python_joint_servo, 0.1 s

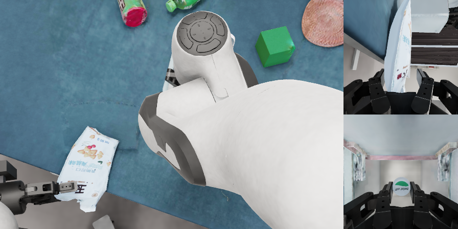R joints 39 8 -11 -141 -10 159 -12, 466 -6 128, 21 1 -98, 8 -100 1, 29. L joints 56 42 3 -159 -62 107 65, 185 209 19, 45 -88 -14, 6 -13 99, 55. Camera 125 -51 860, 34 10 -93, 29 -96 0
right.servo_j([0.688, 0.138, -0.197, -2.461, -0.180, 2.776, -0.207])
right.gripper.move(0.029)
left.servo_j([0.978, 0.725, 0.054, -2.781, -1.085, 1.864, 1.133])
left.gripper.move(0.055)

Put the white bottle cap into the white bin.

right.servo_j([0.675, 0.175, -0.189, -2.447, -0.149, 2.810, -0.236])
right.gripper.move(0.022)
left.servo_j([0.958, 0.709, 0.050, -2.804, -1.094, 1.902, 1.137])
left.gripper.move(0.051)
